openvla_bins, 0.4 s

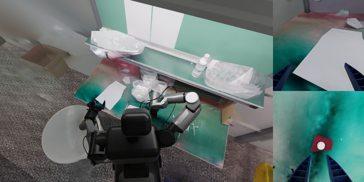R 157 222 1210, 4 52 85, 13 -85 51, 29. L -363 93 1284, 19 -68 71, 98 17 -11, 102. Camera 1233, -2 -48 -88

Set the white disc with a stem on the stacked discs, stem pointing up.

174 111 100 113 167 171 75 128 128 128 128 128 128 255
